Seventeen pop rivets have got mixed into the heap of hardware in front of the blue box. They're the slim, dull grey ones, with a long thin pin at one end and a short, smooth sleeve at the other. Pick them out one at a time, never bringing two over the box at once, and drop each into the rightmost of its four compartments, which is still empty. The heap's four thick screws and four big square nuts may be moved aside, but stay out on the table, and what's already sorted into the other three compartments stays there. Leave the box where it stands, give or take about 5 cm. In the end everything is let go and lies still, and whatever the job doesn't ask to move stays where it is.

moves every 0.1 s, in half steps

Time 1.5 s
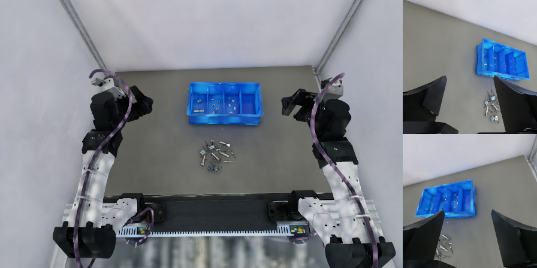C561 R573658369494522597595530500085 L436662374513537592592461502085

R486508497496498498460
R471514493489496495460
R436536484475488489460
R407554479460484482467
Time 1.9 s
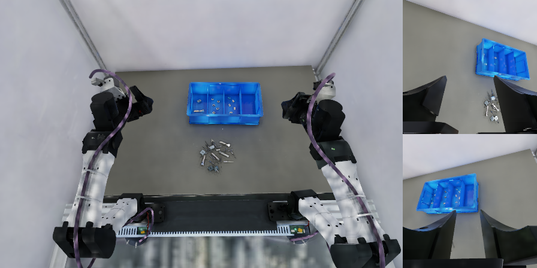C561 R566662368488529595596528503036 L436662374513537592592461502085

R391564475451482475472
R391562473447484471484
R399576472445488469500
R404582468443490470500
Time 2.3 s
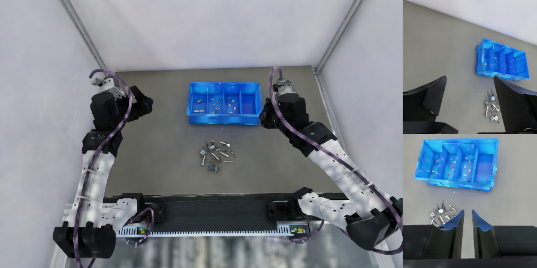C561 R545675364480557580598516514014 L436662374513537592592461502085

R406582465445490471500
R402576466447488473500
R400578470447486473500
R398584468447484473500
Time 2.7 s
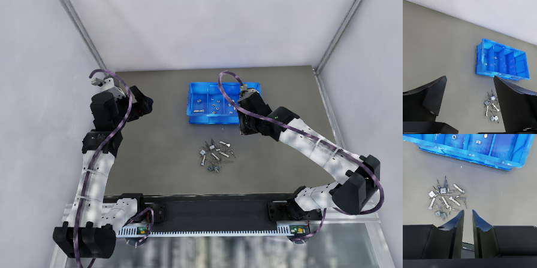C561 R530688360482578560598507520014 L436662374513537592592461502085

R398586466445484473500
R395588460443482476500
R403580460447482477500
R413574459450482481500
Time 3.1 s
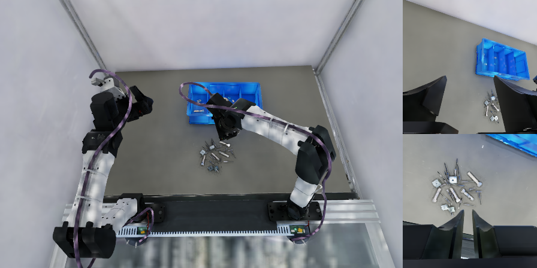C561 R511706357490594533595499531014 L436662374513537592592461502085

R440550462462488486500
R459528468473492491500
R481506474485496495500
R490492481492498497500
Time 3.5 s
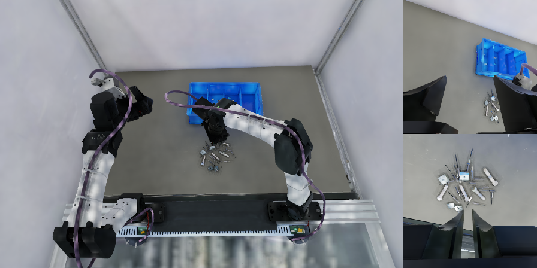C561 R505713354494598520594499535014 L436662374513537592592461502084

R495488486
R495488488
R495490490
R497492490
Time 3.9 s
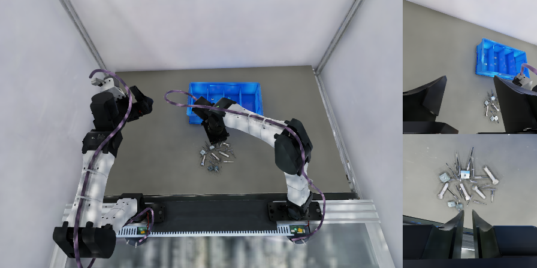C561 R505712354494598519593499536014 L436662374513537592592461502084

R497494490
R499496494
hold
hold
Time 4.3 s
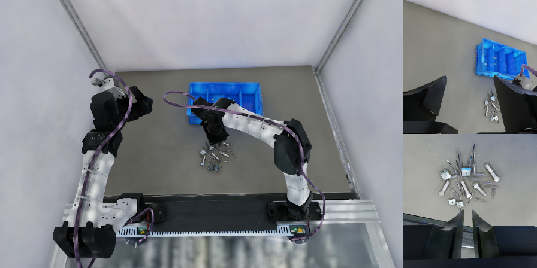C561 R504711353495598518593499536014 L436662374513537592592461502084

hold
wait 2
R494506497500494500500
R489512493498486500500
R480526482494466499500
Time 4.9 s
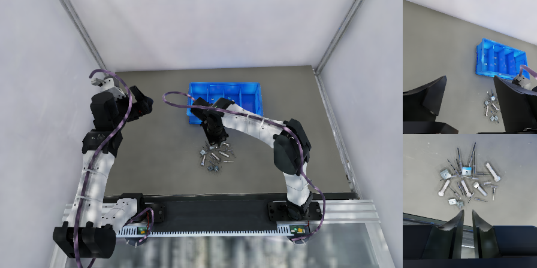C561 R504712352495598517593499537014 L436662374513537592592461502084

R471538473492448497500
R465548467491432495500
R462554466491424495500
R465550473492424497500
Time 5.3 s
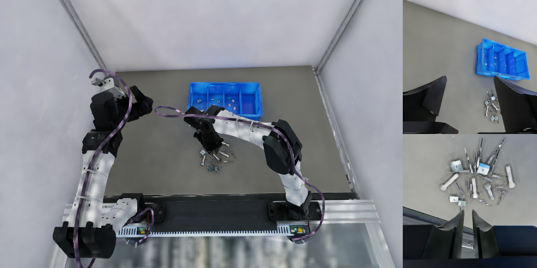C561 R500719346496600509579498562014 L436662374513537592592461502084

R470546481494428499500
R477534490496444500500
R480524498498456502500
R484512502500470504500
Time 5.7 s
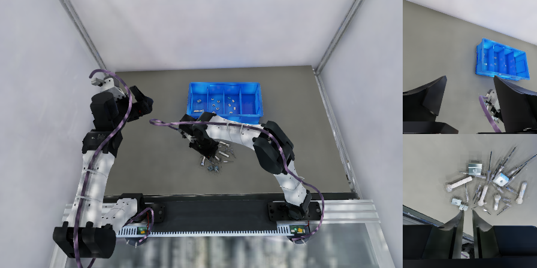C561 R498725343497600504562499578014 L436662374513537592592461502084

R486504505502480504500
R490500505502488504500
R492500505502492504500
R492500503502494504500
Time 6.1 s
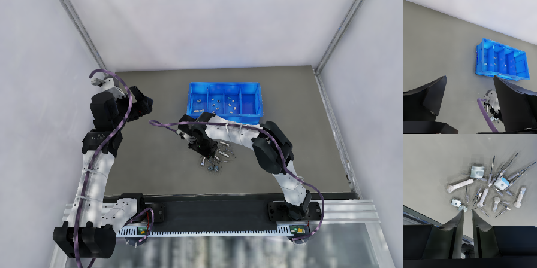C561 R497725344496600504558499582014 L436662374513537592592461502084

R492502503500494504500
R494502503
hold
hold
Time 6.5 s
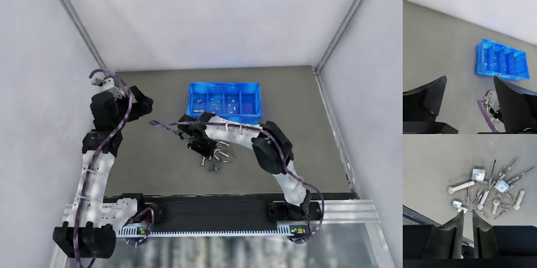C561 R497725344495600504556500583014 L436662374513537592592461502084

hold
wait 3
R502516498
R500530498500498498500
R500544496
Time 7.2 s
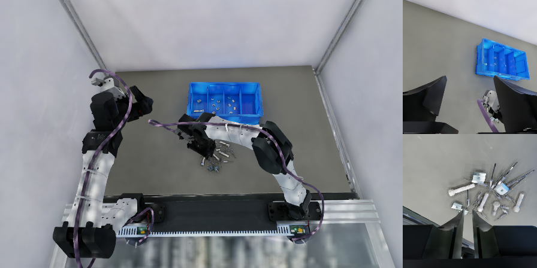C561 R495726345493600504555500583014 L436662374513537592592461502084

R503558494
R505550493
R503538494
R502524496
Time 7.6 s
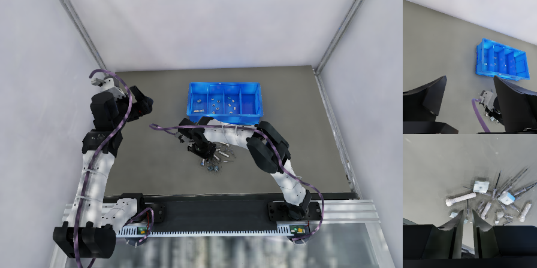C561 R496732344495600504555500583014 L436662374513537592592461502084

R504518496
R505518493
R507518493
R509518491
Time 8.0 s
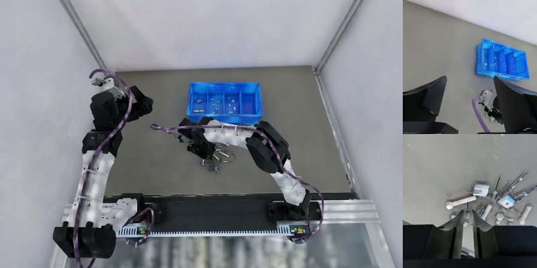C561 R495733345493600505555500583014 L436662374513537592592461502084

R509520491
R511520491
R509518491
R509518491
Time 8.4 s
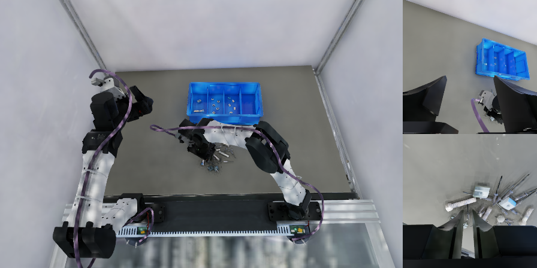C561 R495734345493600505555500583014 L436662374513537592592461502084

R509518491
R509516491
R511516491
R511514491
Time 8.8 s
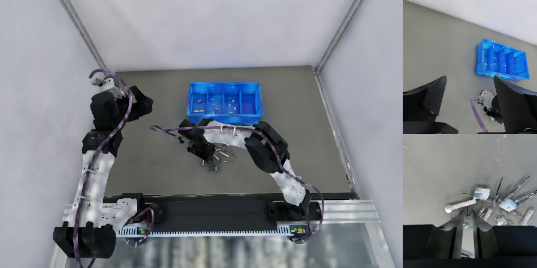C561 R495735345493600505555500584014 L436662374513537592592461502084

R511512491
R511512491
R511512491
R509512491
R509512491
R511512491498498496486
R511512491498500496486
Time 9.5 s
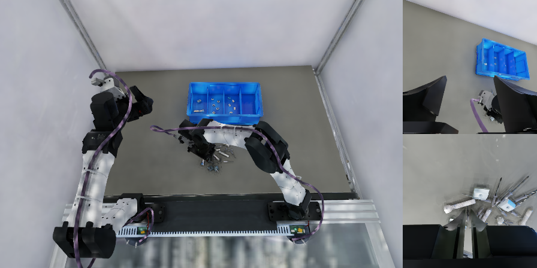C561 R495735345493600505554499584008 L436662374513537592592461502084

R509510489498500496492
R507510487496500498495
R507512487496500498495
R507512487496500498495
R509512487
R507512487
R507512487
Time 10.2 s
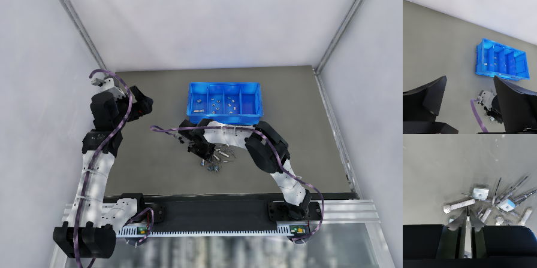C561 R495735345493600506554499584005 L436662374513537592592461502084

R509512487
R507512487
R507510487
R507512487
R507512487
R511494489
R511478491
R535440506498510502495
R557404522503518506495
R588380551507528511495
R611366579514536517495
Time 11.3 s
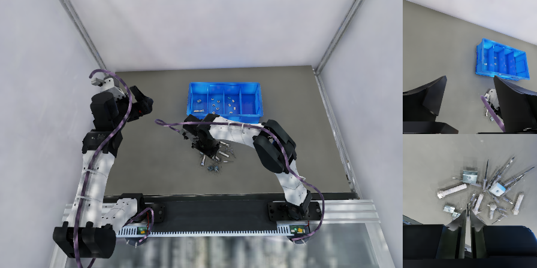C561 R501727348492599506559500581005 L436662374513537592592461502084

R626382596516542518495
R633406597516540516495
R628430595515536513495
R623442598516534514495
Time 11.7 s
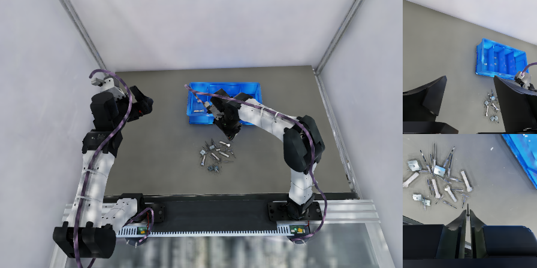C561 R519715362487598515574500567005 L436662374513537592592461502084

R612448609520534514495
R605450620522534516495
R592454635526534515495
R578454653530534517495
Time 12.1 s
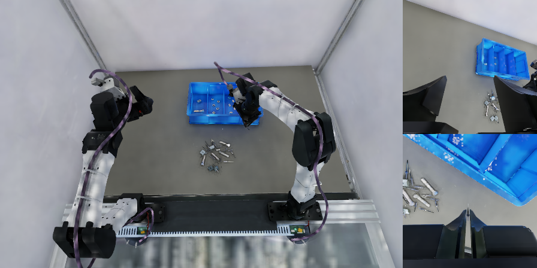C561 R537712377487597522586500551005 L436662374513537592592461502084

R560466671534534517495
R550488674532534515495
R533524643523526510495
R520548619519520508495
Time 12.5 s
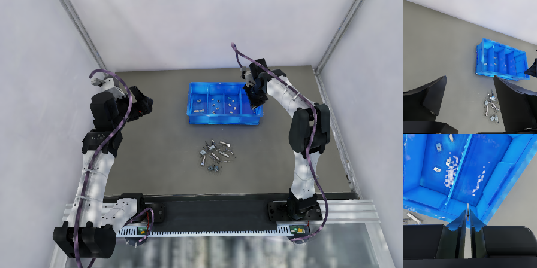C561 R547714402487592536594499535005 L436662374513537592592461502084

R508546576515514507495
R501532552515510507495
R502502540517508506495
R505488530515508507495
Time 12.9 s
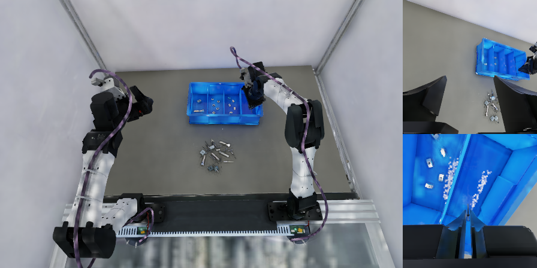C561 R547721407487592538594499534005 L436662374513537592592461502084

R506486523511508505495
R508484519509508505495
R508486515506506503495
R508486515506506503495
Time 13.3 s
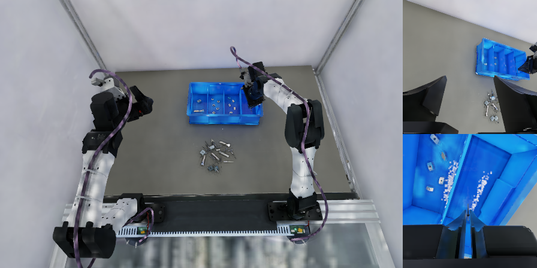C561 R546721408487591540594499533005 L436662374513537592592461502084

R507486513506506503495
R505488512504506504495
R503488508
R500490504
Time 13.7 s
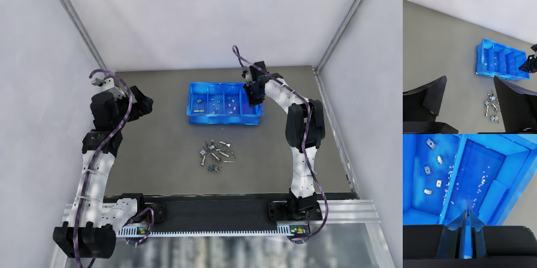C561 R547721410487590542595500531005 L436662374513537592592461502084

R498490502
R496490502
R498490502
R498490502
R498490502
R498490502
R498490502
R500492502
R500492502
R500494500
R500494500
R500494500
R500494500
R500496500
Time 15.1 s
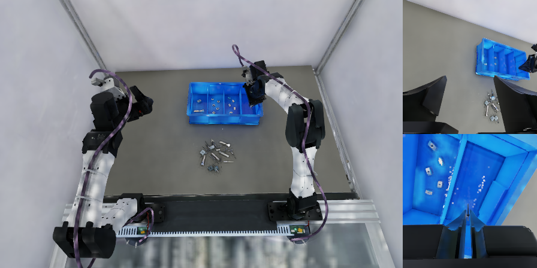C561 R547720410486590542595500530005 L436662374513537592592461502084

hold
hold
hold
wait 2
R500502498500498500514
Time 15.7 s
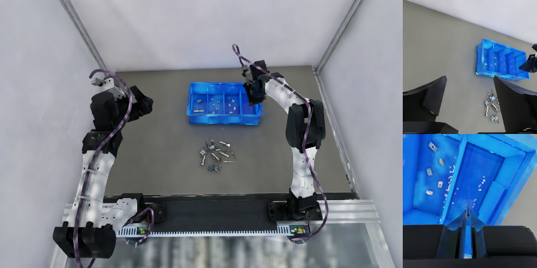C561 R547720410486589543595500530005 L436662374513537592592461502084

R500502498500498500513
R500502498500500500512
hold
R502504498
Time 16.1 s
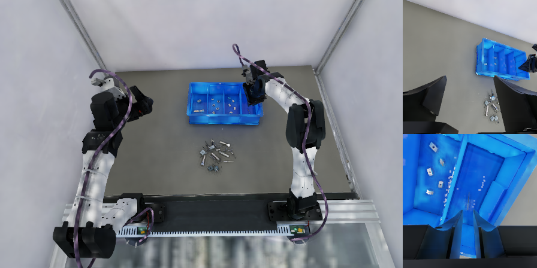C561 R547719410486589543595500530017 L436662374513537592592461502084

R502504498
R502504498
R500488496
R500472496
R489440475494484497500
R479410456491470495500
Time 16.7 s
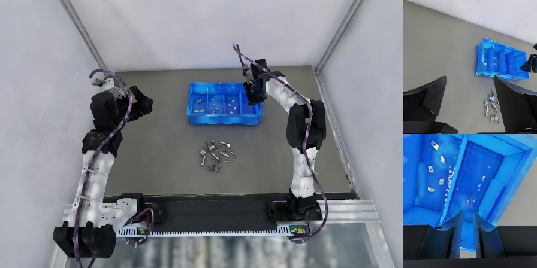C561 R547716409486590542595500532017 L436662374513537592592461502084

R458416422487450493500
R438440386483434490500
R425482357476422486500
R422518345472418483500
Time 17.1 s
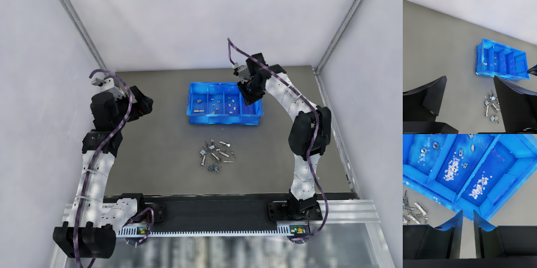C561 R539703397478591535582498557017 L436662374513537592592461502084

R431544340470418479500
R438550347471420477500
R441550351475420476500
R439546355479420476500
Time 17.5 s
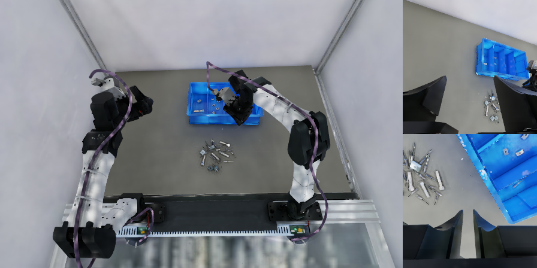C561 R528708375477596516554499584017 L436662374513537592592461502084

R443554357483420476500
R448560361485420473500
R454570366489422471500
R457574376495426470500
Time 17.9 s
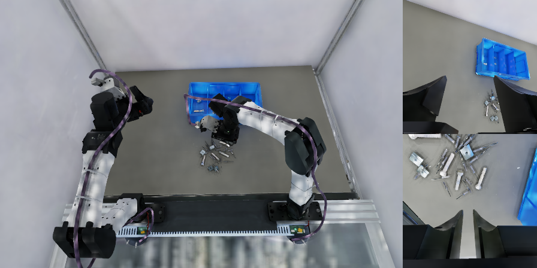C561 R518716354484599502516501599017 L436662374513537592592461502084

R468568403498444476500
R477558430500460482500
R491540467501480490500
R501530488501492492500
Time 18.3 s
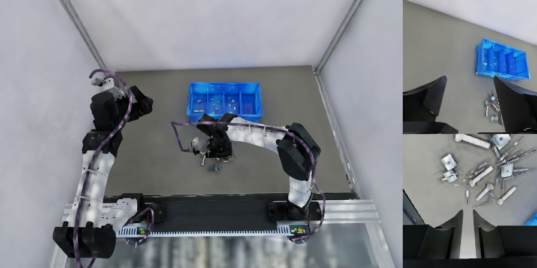C561 R513722343489599499496501600017 L436662374513537592592461502084

R507524493499496492500
R508520495499496490500
R509520491497496490500
R511520491497496490500
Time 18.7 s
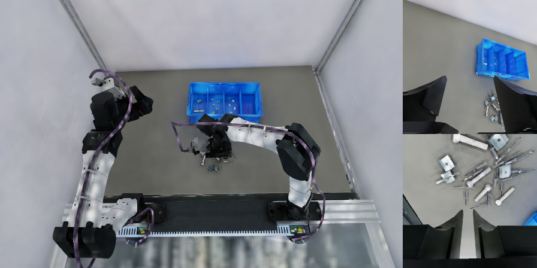C561 R513722343489599500496499600017 L436662374513537592592461502084

R511520489497498490500
R509518489495498492500
R505516491495498492500
R506512495495500494500
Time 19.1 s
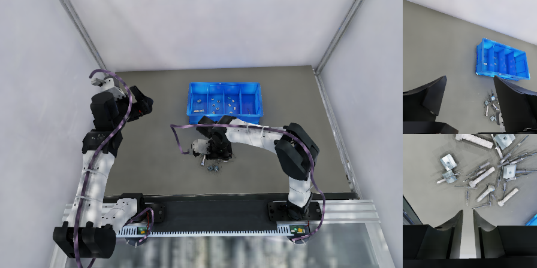C561 R513724342492600499494500600017 L436662374513537592592461502084

R504508498
hold
R500496500
R500496500
R500496500
R500496500
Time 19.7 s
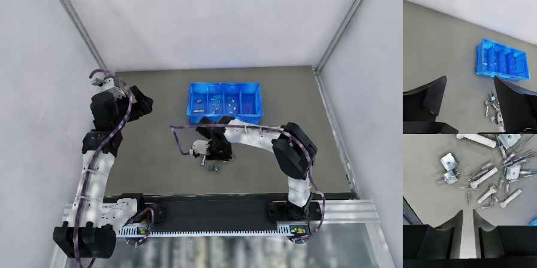C561 R514725342493600498494501600017 L436662374513537592592461502084

R498496500
R498496502
R498496502
R496496502
R496496502
R496496502
R496496502
R496496502
R496496502
R498496502
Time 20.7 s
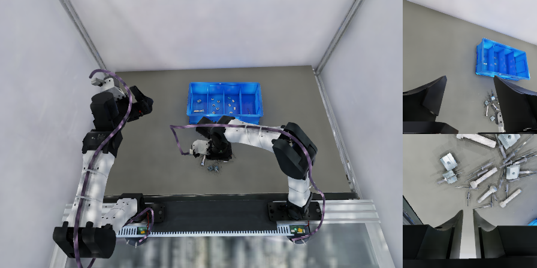C561 R514725342493600498494501600017 L436662374513537592592461502084

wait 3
R500514500500504502500
R500528500502508502500
R500544500500510502500
R504558498500510500500
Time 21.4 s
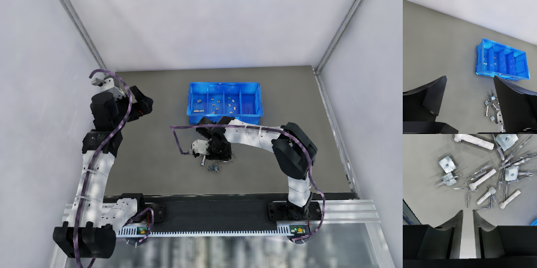C561 R513726342492600499496500600017 L436662374513537592592461502084

R506558497500508498500
R506554497500506498500
R506544499500506498500
R506536499
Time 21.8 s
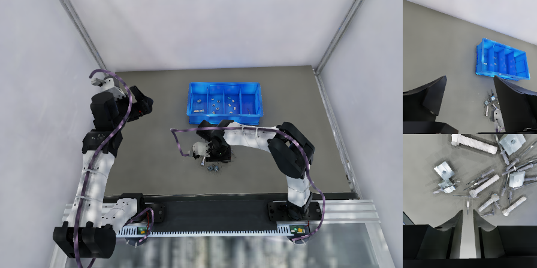C561 R513730342492600500497500600017 L436662374513537592592461502084

R506532499
R510532497
R512532495
R512532495498504496500
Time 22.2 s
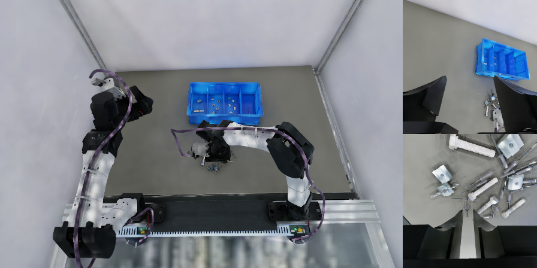C561 R513732343491600500497500600017 L436662374513537592592461502084

R512530495498504496500
R512528495498504496500
R514526495498504496500
R514524495498504496500
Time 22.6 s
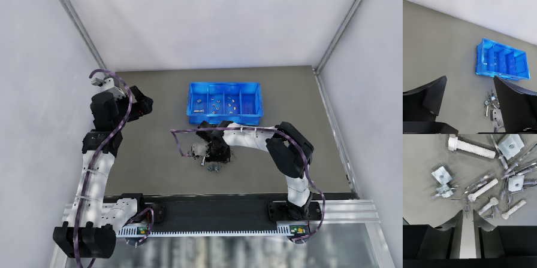C561 R513732343491600500497500600017 L436662374513537592592461502084

R514524495498504496500
R512520495498504496500
R506514499
R502506502
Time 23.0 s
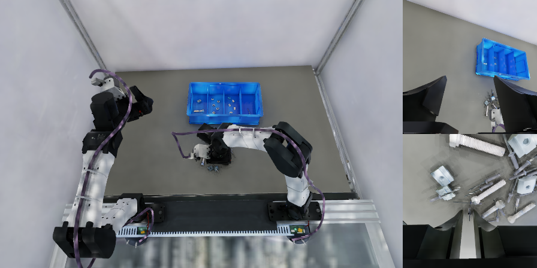C561 R514735342493600499499501600017 L436662374513537592592461502084

hold
hold
R498500502500500500482
R500500502500500500482
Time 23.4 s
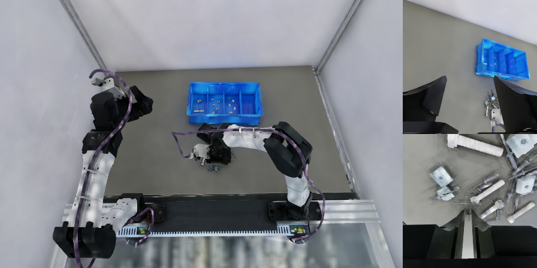C561 R514735342493600499499501600011 L436662374513537592592461502084

R500500500500498500489
R500500498500498500495
R500500498500498500495
R502500498500500500495
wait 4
R502484500
R504468502
R516428518498516504495
R528390537501530510495
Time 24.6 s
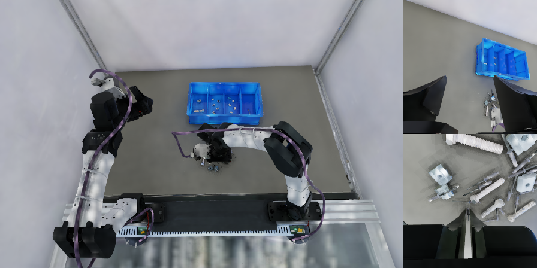C561 R515734342494600499502501600005 L436662374513537592592461502084

R545360568504548518495
R553346589507560525495
R564362598509564527495
R570384599506566523495
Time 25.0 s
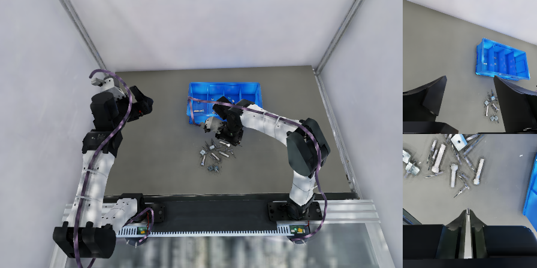C561 R525717358485599507532498595005 L436662374513537592592461502084

R573408601506566523495
R567418610508566523495
R561432622513566525495
R556446631514566523495
